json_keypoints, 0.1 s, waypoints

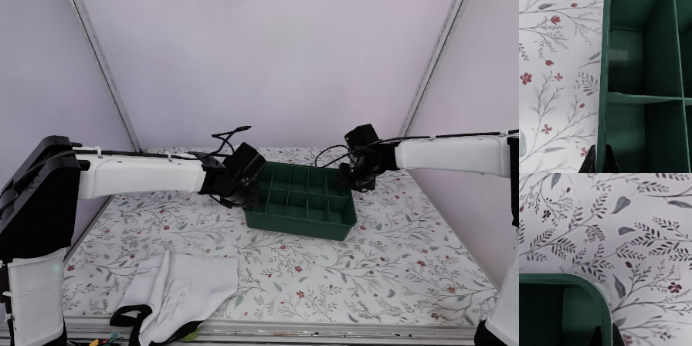R 448 -252 86, 53 5 -85, -15 -98 -14, 7. L 376 59 95, 56 -16 -81, -13 -99 11, 6. Camera -91 5 579, 77 3 -64, 2 -100 -2
{"right": {"points": [384.1, -257.2, 187.5, 449.5, -238.7, 87.7, 445.6, -264.9, 83.8]}, "left": {"points": [308.1, 78.2, 191.8, 374.1, 45.8, 96.0, 377.5, 71.7, 93.2]}}

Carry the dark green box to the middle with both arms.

{"right": {"points": [386.7, -261.1, 165.3, 452.2, -248.6, 65.0, 448.9, -268.2, 62.4]}, "left": {"points": [316.1, 75.6, 168.1, 381.5, 44.2, 72.0, 384.3, 63.9, 69.6]}}
